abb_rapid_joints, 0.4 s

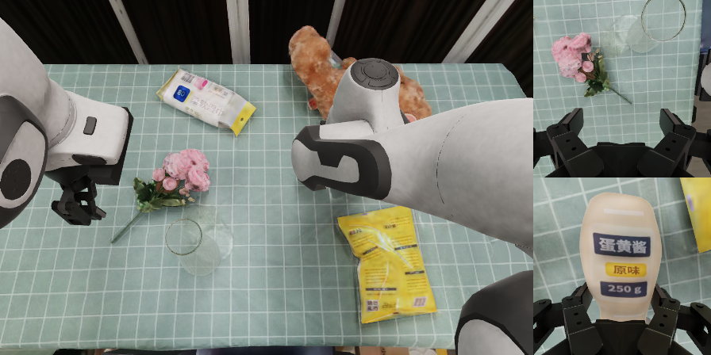R joints 12 15 1 -135 0 150 67, 497 -139 72, -1 0 -100, -99 15 1, 63. L joints 1 -40 -1 -153 0 113 44, 333 253 301, -1 1 -100, -100 -2 1, 85. Camera 163 0 814, 37 1 -93, 7 -100 2
T_ROB_R: MoveAbsJ [12.4,15.0,0.5,-135.2,-0.3,149.9,66.5], vmax, fine, tool0;
T_ROB_R: g_MoveTo 62.7;
T_ROB_L: MoveAbsJ [1.1,-39.5,-1.0,-152.8,0.0,112.6,44.3], vmax, fine, tool0;
T_ROB_L: g_MoveTo 84.9;

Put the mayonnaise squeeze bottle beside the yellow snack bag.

T_ROB_R: MoveAbsJ [12.3,14.6,0.6,-135.5,-0.2,149.8,66.4], vmax, fine, tool0;
T_ROB_R: g_MoveTo 23.2;
